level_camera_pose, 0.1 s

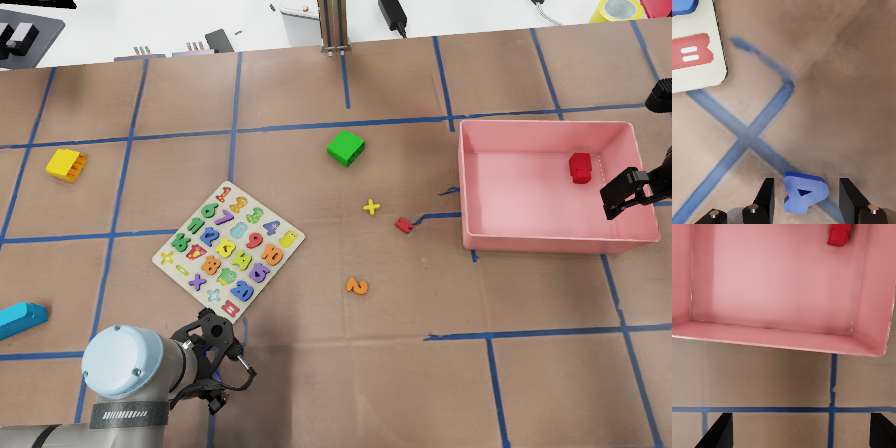R 380 557 254, 0 100 0, 100 0 4, 87. L -267 791 60, 0 100 1, 68 0 -73, 46. Camera 808, -6 91 41, 100 6 0
R595639313500600500600500504087 L433698265500600501568500427046

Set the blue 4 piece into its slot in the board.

R595639313500600500600500504088 L433698265500600501569500428007
